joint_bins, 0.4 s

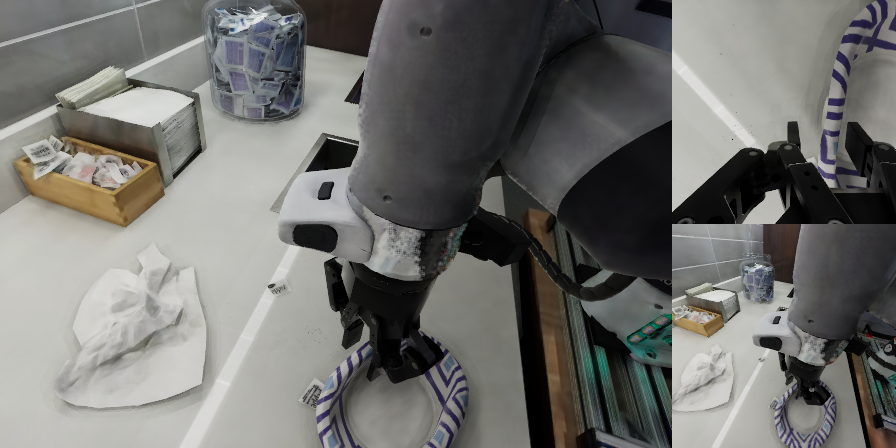R joints 22 4 15 -142 -1 146 -17, 381 292 42, 0 1 -100, -81 58 1, 39. Camera 380 501 400, 17 -73 -67, -94 -32 10

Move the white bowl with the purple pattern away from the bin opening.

129 93 126 132 141 89 116 254
